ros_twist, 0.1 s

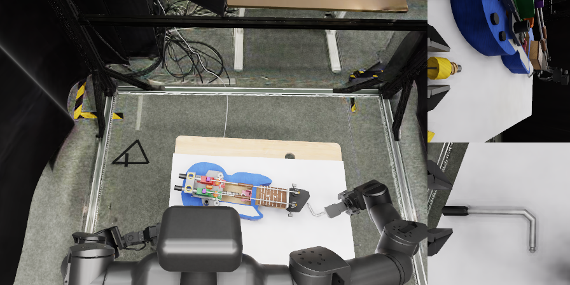R 290 -593 66, 6 -13 -99, 91 42 0, 54. L 162 109 18, 20 -90 -38, -98 -22 0, 46. Camera 59 -16 1364, 36 -1 -93, 3 -100 2

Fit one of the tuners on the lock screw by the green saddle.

right_twist: {linear: {x: 0.000, y: 0.000, z: 0.000}, angular: {x: 0.00, y: 0.00, z: 0.00}}
right_gripper: {position: 0.054}
left_twist: {linear: {x: -0.001, y: -0.006, z: 0.001}, angular: {x: 0.02, y: 0.00, z: 0.06}}
left_gripper: {position: 0.002}
